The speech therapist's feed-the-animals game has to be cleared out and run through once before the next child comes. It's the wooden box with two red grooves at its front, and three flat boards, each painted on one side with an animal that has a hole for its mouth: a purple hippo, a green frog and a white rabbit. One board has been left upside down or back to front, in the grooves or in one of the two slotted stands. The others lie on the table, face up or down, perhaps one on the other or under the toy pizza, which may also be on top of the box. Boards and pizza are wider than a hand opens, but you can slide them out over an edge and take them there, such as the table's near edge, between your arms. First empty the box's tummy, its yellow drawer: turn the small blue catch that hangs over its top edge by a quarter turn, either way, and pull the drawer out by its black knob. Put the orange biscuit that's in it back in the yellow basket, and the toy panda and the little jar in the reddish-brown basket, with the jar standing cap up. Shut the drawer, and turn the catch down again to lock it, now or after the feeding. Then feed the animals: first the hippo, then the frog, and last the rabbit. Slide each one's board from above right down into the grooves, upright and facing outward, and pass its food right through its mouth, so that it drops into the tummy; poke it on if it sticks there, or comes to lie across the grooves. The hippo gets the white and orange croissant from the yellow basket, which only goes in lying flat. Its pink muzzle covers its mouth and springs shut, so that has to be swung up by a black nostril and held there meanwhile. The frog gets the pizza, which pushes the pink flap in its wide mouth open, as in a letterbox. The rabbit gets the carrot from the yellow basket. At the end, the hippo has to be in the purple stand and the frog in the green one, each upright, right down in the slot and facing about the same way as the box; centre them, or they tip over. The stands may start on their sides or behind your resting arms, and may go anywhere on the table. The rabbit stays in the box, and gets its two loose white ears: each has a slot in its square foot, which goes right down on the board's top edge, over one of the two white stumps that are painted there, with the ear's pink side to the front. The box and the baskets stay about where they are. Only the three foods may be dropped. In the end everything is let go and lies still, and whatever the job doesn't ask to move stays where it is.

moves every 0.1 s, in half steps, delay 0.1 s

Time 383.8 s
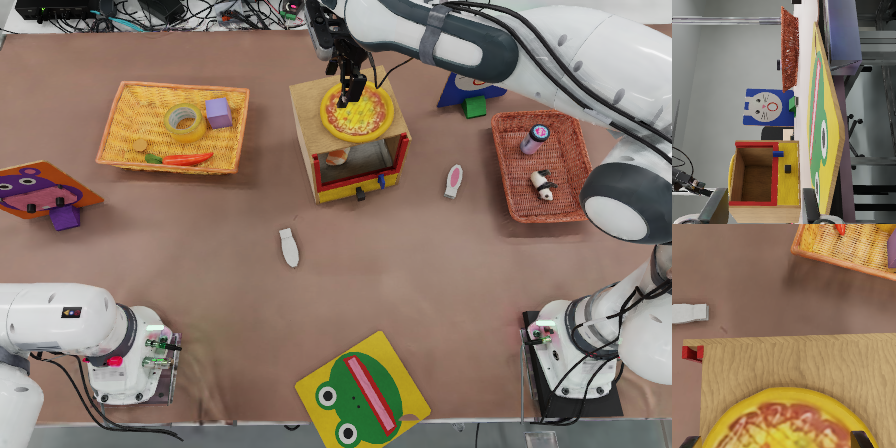C569 R497676391471595490473502596084e597603308 L489743192548499588500600501045e386667191

R438570501 L526550532
R438580511 L530558536
R446570515504500504500 L528554532494502502500
R454578517504500504500 L533552542494500502500
R462576520504500504500 L533546546494500502500
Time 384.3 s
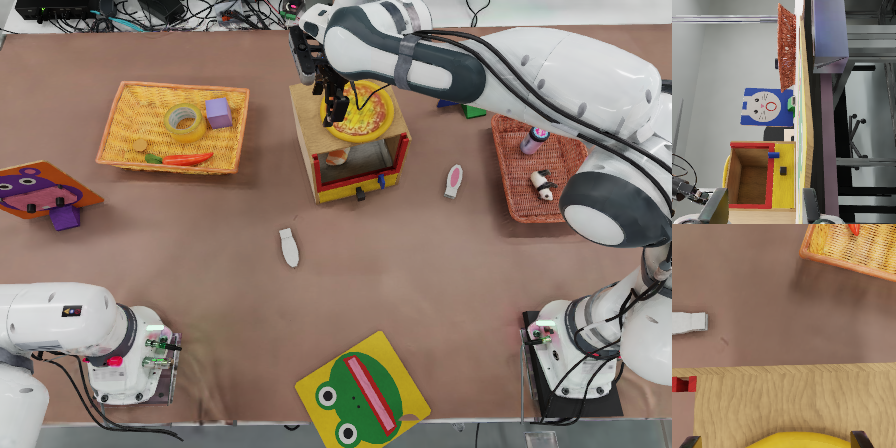C569 R489689387472595490473502596084e592607309 L492751199548497588501600502045e389672191

R470562518 L530538540494500502500
R476550516 L527528542494502504500
R480538514504498504500 L526520540496502504500
R484530514504498504500 L522512540
R484524512504496504500 L518508534e514472500
